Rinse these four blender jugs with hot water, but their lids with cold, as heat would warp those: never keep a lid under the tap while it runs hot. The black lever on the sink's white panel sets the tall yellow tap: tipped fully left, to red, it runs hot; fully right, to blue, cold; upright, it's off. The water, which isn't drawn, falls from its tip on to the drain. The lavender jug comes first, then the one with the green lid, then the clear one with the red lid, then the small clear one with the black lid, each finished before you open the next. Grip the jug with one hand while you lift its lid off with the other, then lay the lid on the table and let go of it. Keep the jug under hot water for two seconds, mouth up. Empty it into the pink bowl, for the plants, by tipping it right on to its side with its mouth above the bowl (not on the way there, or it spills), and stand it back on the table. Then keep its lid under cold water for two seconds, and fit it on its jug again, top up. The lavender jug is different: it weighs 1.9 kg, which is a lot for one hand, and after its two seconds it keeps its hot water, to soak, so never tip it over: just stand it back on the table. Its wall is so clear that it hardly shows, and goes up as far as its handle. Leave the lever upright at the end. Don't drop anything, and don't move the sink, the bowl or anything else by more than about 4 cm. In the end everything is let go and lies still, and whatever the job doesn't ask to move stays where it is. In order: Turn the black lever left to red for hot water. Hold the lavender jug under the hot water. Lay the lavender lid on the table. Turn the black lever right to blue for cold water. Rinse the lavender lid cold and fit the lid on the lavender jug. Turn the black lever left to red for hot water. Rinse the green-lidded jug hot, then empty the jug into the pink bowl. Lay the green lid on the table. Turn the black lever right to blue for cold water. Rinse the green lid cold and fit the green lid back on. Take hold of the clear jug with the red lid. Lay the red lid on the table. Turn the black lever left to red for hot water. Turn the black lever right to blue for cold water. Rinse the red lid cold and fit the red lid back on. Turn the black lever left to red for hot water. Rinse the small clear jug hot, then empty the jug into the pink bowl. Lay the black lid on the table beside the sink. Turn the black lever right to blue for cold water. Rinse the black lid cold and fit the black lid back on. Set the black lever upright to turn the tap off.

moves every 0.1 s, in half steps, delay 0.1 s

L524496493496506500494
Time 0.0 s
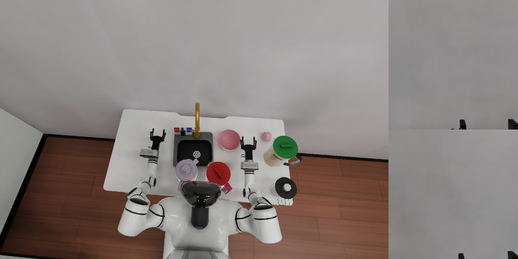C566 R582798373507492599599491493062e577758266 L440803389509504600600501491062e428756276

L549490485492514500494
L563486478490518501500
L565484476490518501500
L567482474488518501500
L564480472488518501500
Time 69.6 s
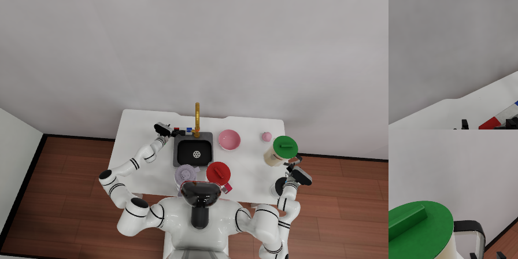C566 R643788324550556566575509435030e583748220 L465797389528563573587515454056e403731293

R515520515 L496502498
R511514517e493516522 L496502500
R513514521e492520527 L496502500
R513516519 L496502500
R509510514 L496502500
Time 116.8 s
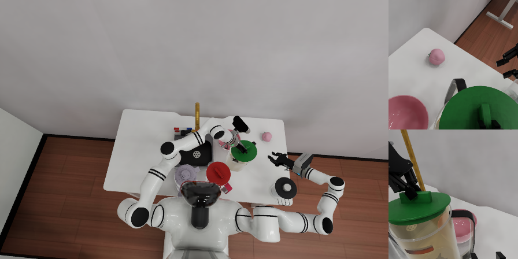C566 R605779338442555560577512563028e620723249 L567767342555583503543475413012e473700316

L498524502
L494516508
L491508513
L491502517
L491502515
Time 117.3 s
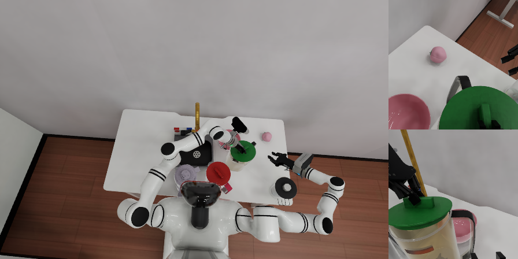C566 R605779338442555560577512563028e620723249 L566770344555583503543475413012e473702315

L494504508504498504490
L500506500510498507490
L502506498514502507490
L502504498516502507490
L500506498514500507490
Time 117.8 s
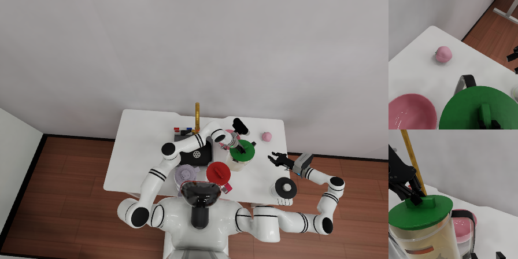C566 R605779338442555560577512563028e620723249 L565771344550586512545485412012e474701315

L502504498516502507490
L502504500516502507490
L502504498516502507490
L502508496510502505490
L504512496506502504490
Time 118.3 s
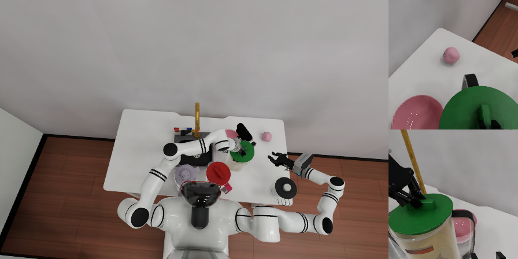C566 R605779338442555560577512563028e620723249 L566772343546586520545497411012e475699314

L504516496504500504490
L502516496506500504490
L502510498e504492498
L498510498
L494510500
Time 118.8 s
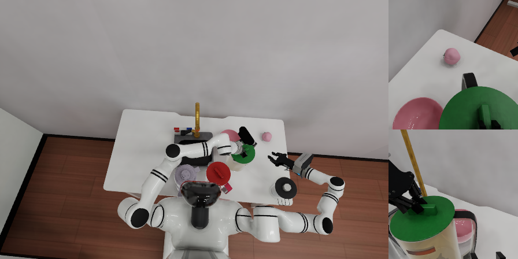C566 R605779338442555560577512563028e620723249 L568774342546586523545500411012e477699314

L492510500
L492510500
L492510498
L492510498
L492510500
L492510500
L492510500
R491500490493506510523 L492510500500500502529
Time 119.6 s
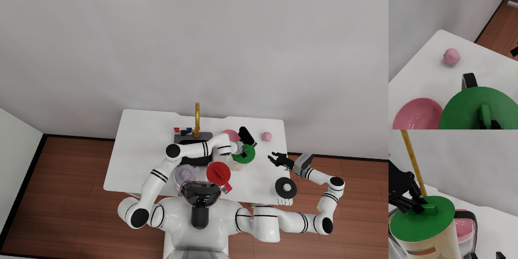C566 R605779337442555560577514562032e619723247 L567774342545586523545500411014e477699314

R483500481485512519523 L492510498500500502529
R476500471481516525515 L494508500500500502524
R472500472480516527500 L498500500500500500506
R472502472480516527500
R472500472480516527500
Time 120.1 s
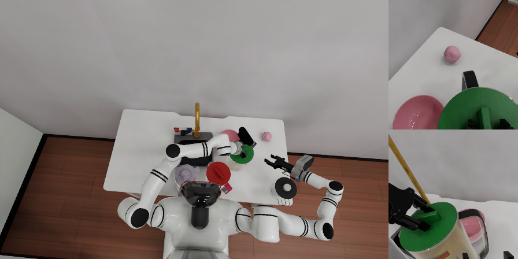C566 R600778332439552559579539548051e619723242 L566775342545586523545501411039e476699314

R474502469480516527500
R474500471480516527500
R474500471480516527500
R472498474480516527500
R472500474480516527500
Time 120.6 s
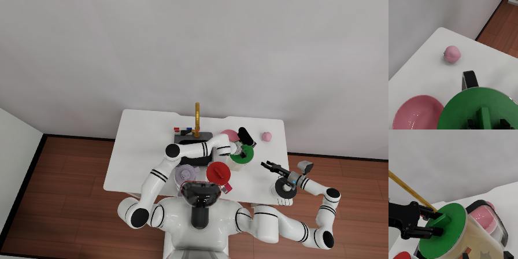C566 R594778325435548560572565526051e617723235 L566775342545586523545501411039e476699314

R474500473480516527500
R474500471480516527500
R474498471480516527500
R474498471480516527500
R474498473480516527500
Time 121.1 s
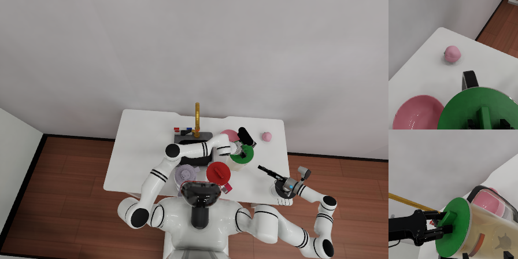C566 R587777318433543561555584502051e614722227 L566775342545586523545501411039e476699314

R472498474478516527500
R472498474478516527500
R474498473479516525500
R474498473480516527500
R475498475478516527500 Le504490498
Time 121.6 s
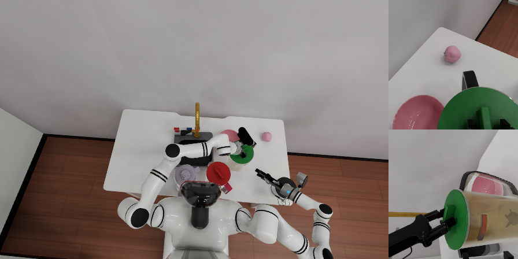C566 R581776311432538563532592478051e611721219 L566775342545586523545501411039e476699314

R475498475478516527500 Le504490498
R474496473480516527500
R476498473478516527500
R475498475478516527500
R475496475479516525500
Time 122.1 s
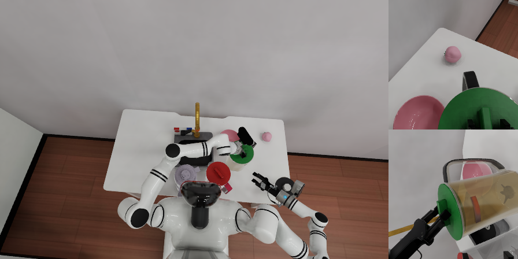C566 R575775305433535566501589454051e607717212 L566775342545586523545501411039e476698314

R474496473477516525500
R477496475478516527500
R477496475478516527500
R477496475478516527500
R475496475478516527500
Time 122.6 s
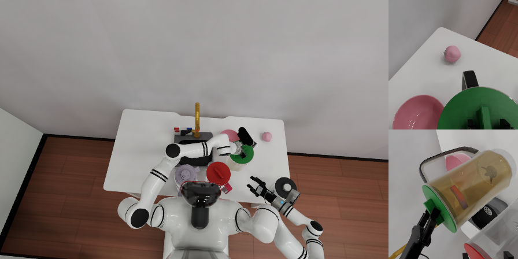C566 R569774299435532568475577441051e603713206 L566775342545586523545501411039e476698314

R475498475477516525500
R475496475477516525500
R477496475478516527500
R477496475478516527500
R477496475477516525500
